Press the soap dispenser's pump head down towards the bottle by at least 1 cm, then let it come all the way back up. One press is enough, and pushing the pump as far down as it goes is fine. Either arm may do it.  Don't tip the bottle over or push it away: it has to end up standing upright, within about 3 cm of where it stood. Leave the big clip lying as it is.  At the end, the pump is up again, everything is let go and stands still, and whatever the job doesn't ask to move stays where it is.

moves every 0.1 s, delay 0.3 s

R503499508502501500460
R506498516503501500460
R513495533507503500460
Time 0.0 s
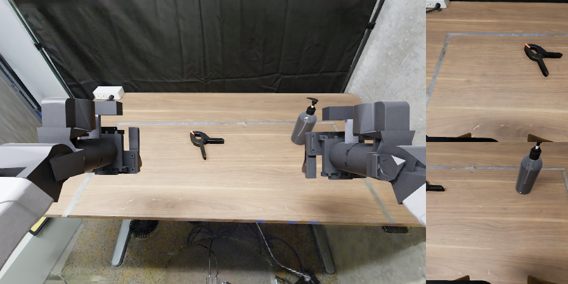C546 R570604326499570571600500501074 L447599329499569573600500501074

R519495548509504499461
R524495562512504499482
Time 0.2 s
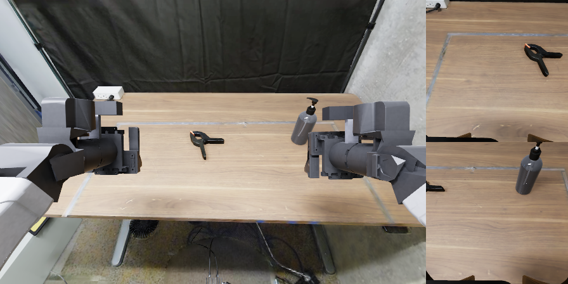C546 R570604327499570571600500501061 L447599329499569573600500501074

R526493570514504499500
R528490575517504499500
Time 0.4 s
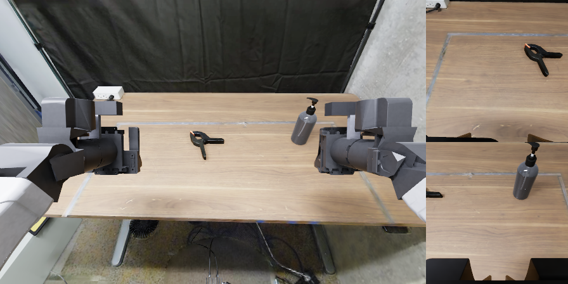C546 R572603331501567574600500499009 L447599329499569573600500501074

R528486578518504498500
R527485578519504498500
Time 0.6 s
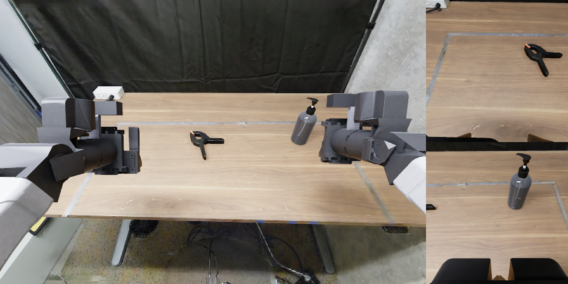C546 R576603340504564577600500495000 L447599329499569573600500501074

R528485578519504498500
R527488571517504498500
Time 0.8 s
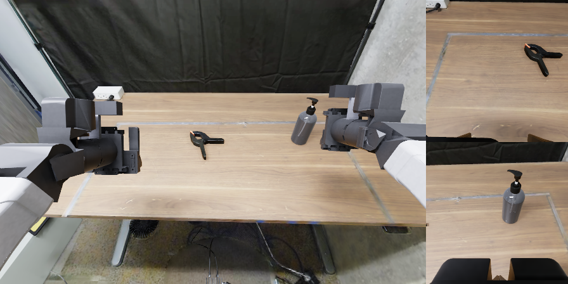C546 R580602351507558581600500492000 L447599329499569573600500501074

R526490565516505499500
R520493551512504499500
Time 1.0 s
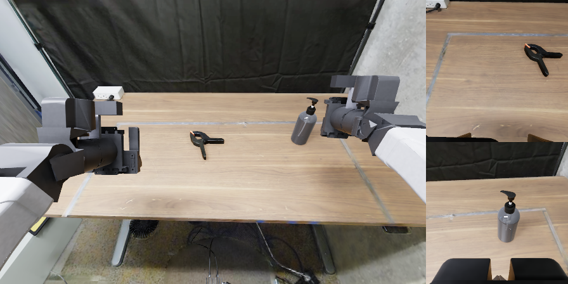C546 R584600363509551586599500490000 L447599329499569573600500501074

R516496539510503500500
R510499523506502500500
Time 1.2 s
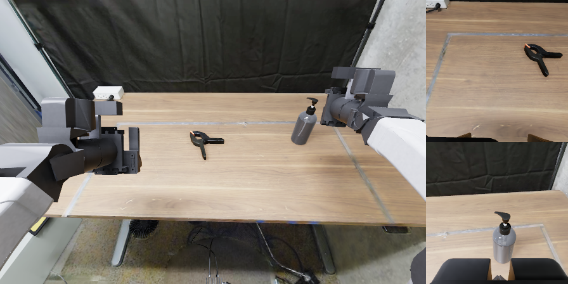C546 R589598374511543590599500488000 L447599329499569573600500501074

R507503513503502501500
R505506507
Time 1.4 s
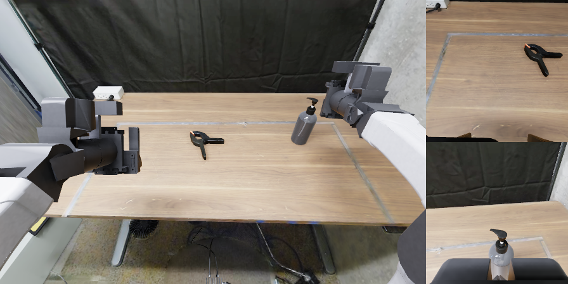C546 R591596382513537592599500487000 L447599329499569573600500501074

R504508505
R504511505
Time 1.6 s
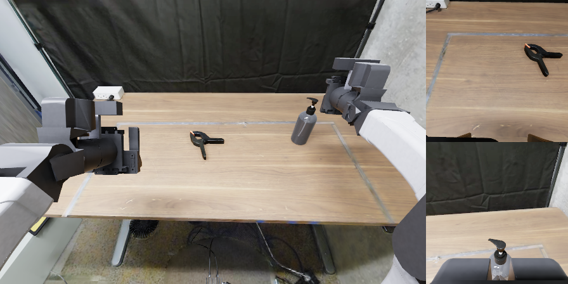C546 R592595385513533593599500486000 L447599329499569573600500501074

R504512504
R504512504
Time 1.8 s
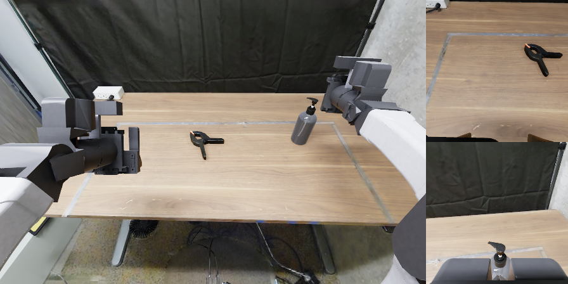C546 R592594386513532594599500486000 L447599329499569573600500501074

R504512504
R504512504
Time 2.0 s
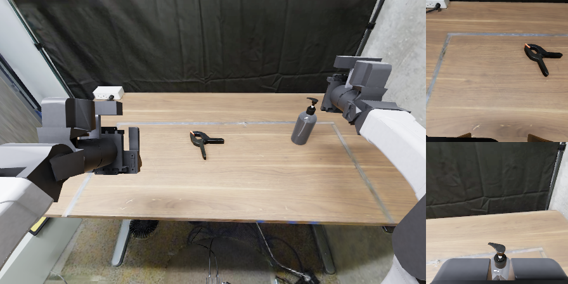C546 R592594386513532594599500486000 L447599329499569573600500501074

R504512504
R503512503
R503508502
R502503501
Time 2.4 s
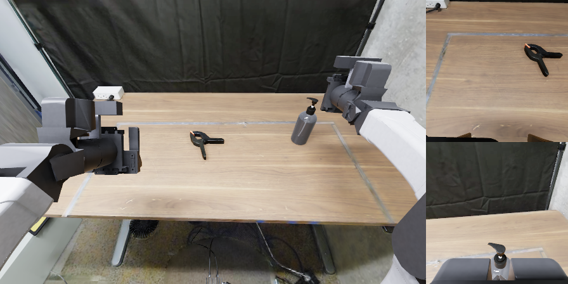C546 R592594386513532594599500486000 L447599329499569573600500501074

hold
hold
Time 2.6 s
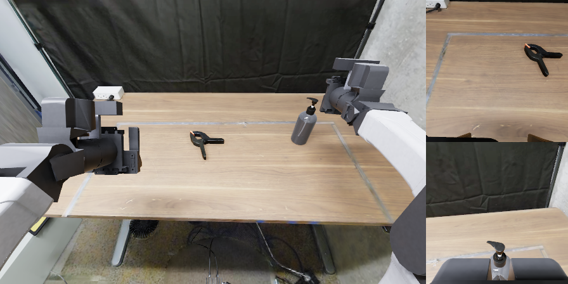C546 R593596387514533593599501485000 L447599329499569573600500501074

hold
R502499510
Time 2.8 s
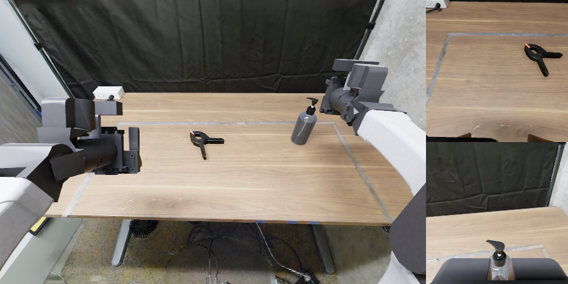C546 R593597387514533593599501485000 L447599329499569573600500501074

R504498520502500499500
R506500533503500499500
R507506538503500499500
R507511539503500499500
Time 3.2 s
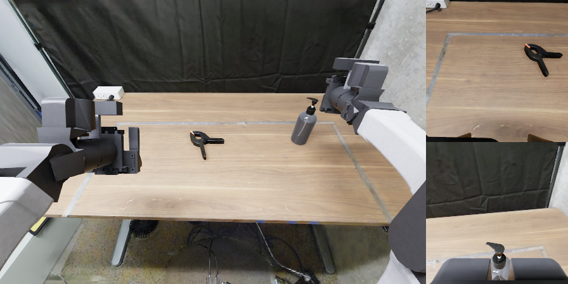C546 R593596388514533593599501485000 L447599329499569573600500501074

R506514536503500499500
R505516526
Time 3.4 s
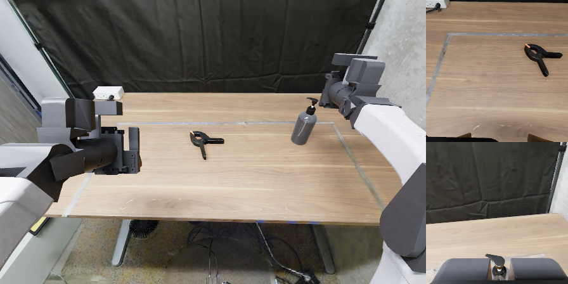C546 R594595395514530594599501485000 L447599329499569573600500501074

R503515518503500499500
R501514509
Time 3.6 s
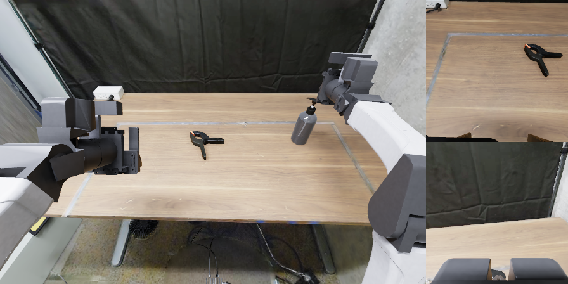C546 R596597402514528595599501485000 L447599329499569573600500501074

R501512504
R500524499498500500500
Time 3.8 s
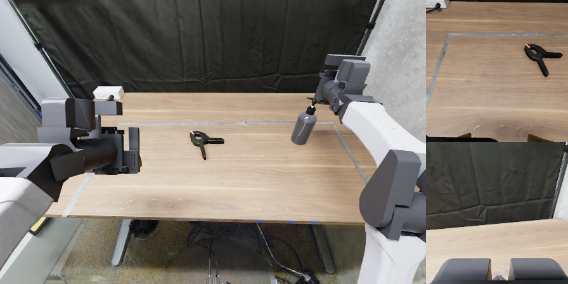C546 R596600406514527595599501485000 L447599329499569573600500501074

R499539494492500501500
R498552489487500502500
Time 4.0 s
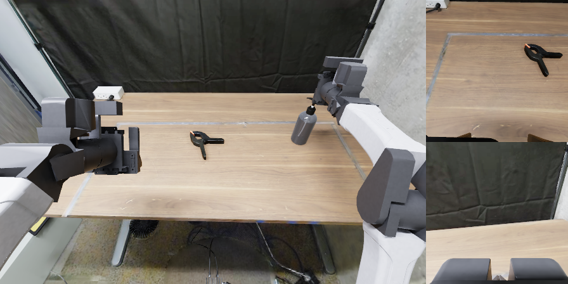C546 R597601408514525596599501485000 L447599329499569573600500501074

R498561486484500502500
R497577480479500503500
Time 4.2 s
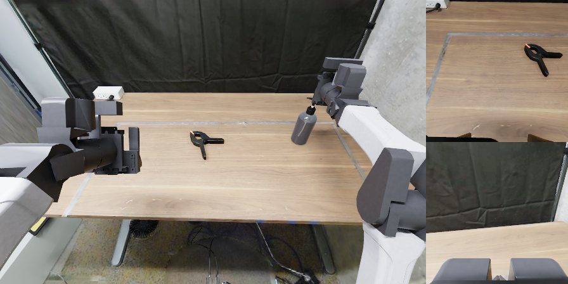C546 R597602408514525596599501485000 L447599329499569573600500501074

R496595474473500504500
R495611467467500505500
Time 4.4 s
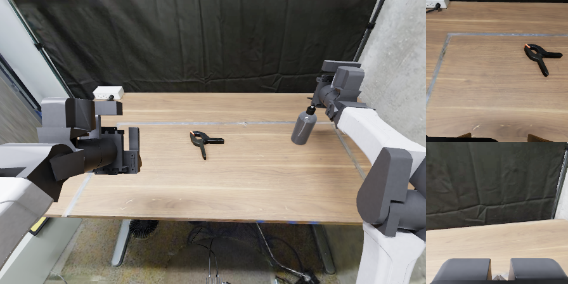C546 R597604408514525596599501485000 L447599329499569573600500501074

R494621462464500505500
R493628457461500506500
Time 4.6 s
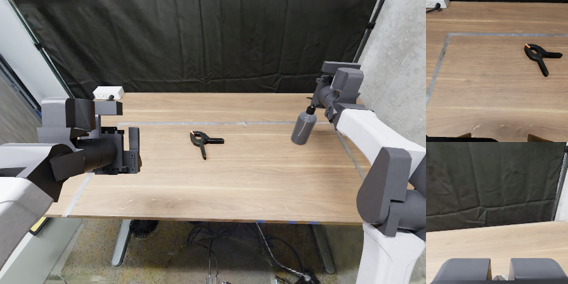C546 R597605408514523596599501485000 L447599329499569573600500501074

R492642450456500507500
R492643447453500507500
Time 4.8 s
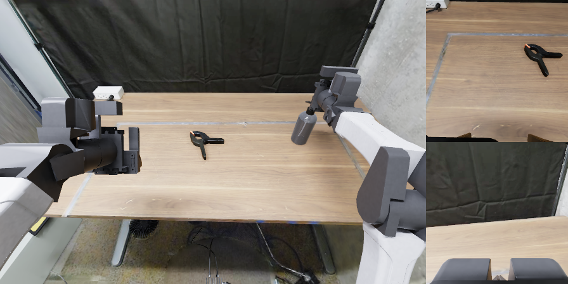C546 R597608407514526596599501485000 L447599329499569573600500501074

R491647445451500507500
R493623455458500506500
